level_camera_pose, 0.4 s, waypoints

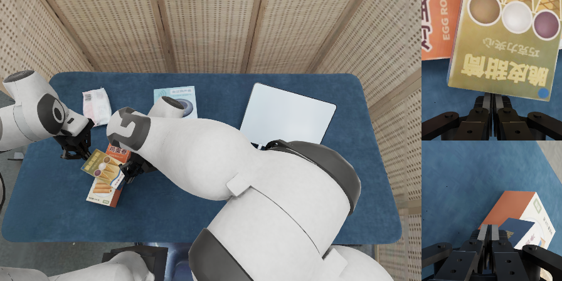R -270 766 175, -52 71 -48, -59 -70 -39, 2. L -431 762 252, 9 95 -30, -28 -27 -92, 1. Camera 847, 1 93 38, 100 -1 0
R432691294448571452441430461002 L392690313509595470472473408001

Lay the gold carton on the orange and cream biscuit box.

R442687291447571454442430459001 L383687317508595470472473408000
